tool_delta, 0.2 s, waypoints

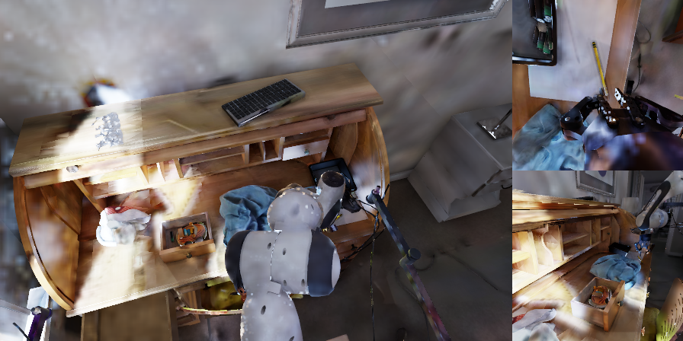R 277 1079 529, 11 99 3, 38 -1 -93, 30. Camera 1334, 0 80 60, 100 -1 0

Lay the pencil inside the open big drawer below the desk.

R515495509501504497501
